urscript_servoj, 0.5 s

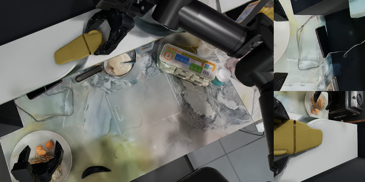R joints -77 -28 62 -78 -31 38 64, 566 19 338, 2 74 -68, 100 -3 0, 73. L joints 29 8 24 -129 -1 37 -36, 376 341 109, 79 -19 -58, -25 -97 -2, 103. Camera 215 20 1021, 21 -10 -97, -41 -91 0
servoj([-1.3359, -0.4955, 1.0829, -1.3526, -0.5430, 0.6640, 1.1222]) # right
rq_move(74) # right
servoj([0.5103, 0.1395, 0.4274, -2.2568, -0.0190, 0.6506, -0.6296]) # left
rq_move(0) # left

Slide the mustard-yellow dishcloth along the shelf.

servoj([-1.3372, -0.4947, 1.0865, -1.3519, -0.5401, 0.6673, 1.1235]) # right
rq_move(26) # right
